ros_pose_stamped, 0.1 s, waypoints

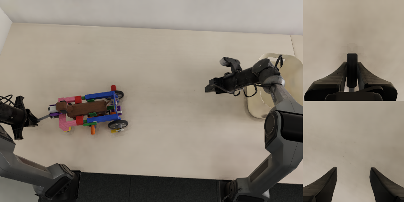R 373 -226 91, 7 51 -86, 17 -85 -49, 52. L 209 469 59, 5 -23 -97, 97 24 -1, 16. Camera -3 0 878, 37 2 -93, 6 -100 0
right_pose: {position: {x: 0.3734, y: -0.2256, z: 0.0909}, orientation: {x: -0.961, y: -0.072, z: -0.056, w: 0.261}}
right_gripper: {position: 0.0515}
left_pose: {position: {x: 0.2091, y: 0.4692, z: 0.0588}, orientation: {x: 0.610, y: 0.783, z: -0.077, w: 0.090}}
left_gripper: {position: 0.0157}

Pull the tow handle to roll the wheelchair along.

right_pose: {position: {x: 0.3731, y: -0.2264, z: 0.0907}, orientation: {x: -0.961, y: -0.072, z: -0.054, w: 0.263}}
right_gripper: {position: 0.0510}
left_pose: {position: {x: 0.2012, y: 0.4948, z: 0.0618}, orientation: {x: 0.610, y: 0.784, z: -0.075, w: 0.082}}
left_gripper: {position: 0.0128}
